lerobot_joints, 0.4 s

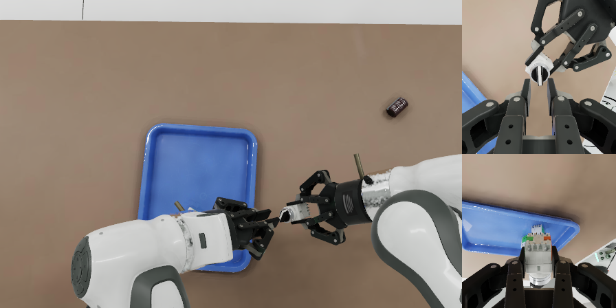R joints 12 -3 3 -132 50 120 64, 451 -133 149, -13 63 -76, -98 -21 -1, 34. L joints -34 -2 -14 -128 -71 153 50, 438 -72 199, 16 -75 -65, -64 -58 51, 21. Camera 452 7 883, 16 -1 -99, 0 -100 1
{"right_j1.pos": 11.8, "right_j2.pos": -2.8, "right_j3.pos": 2.6, "right_j4.pos": -131.5, "right_j5.pos": 49.6, "right_j6.pos": 120.4, "right_j7.pos": 64.3, "right_grip.pos": 38, "left_j1.pos": -33.6, "left_j2.pos": -2.1, "left_j3.pos": -14.5, "left_j4.pos": -128.2, "left_j5.pos": -71.3, "left_j6.pos": 153.1, "left_j7.pos": 50.5, "left_grip.pos": 24}

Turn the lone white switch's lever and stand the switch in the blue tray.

{"right_j1.pos": 11.8, "right_j2.pos": -2.8, "right_j3.pos": 2.5, "right_j4.pos": -131.5, "right_j5.pos": 49.6, "right_j6.pos": 120.4, "right_j7.pos": 64.3, "right_grip.pos": 0, "left_j1.pos": -34.5, "left_j2.pos": 0.9, "left_j3.pos": -15.0, "left_j4.pos": -126.5, "left_j5.pos": -72.7, "left_j6.pos": 154.9, "left_j7.pos": 51.9, "left_grip.pos": 24}
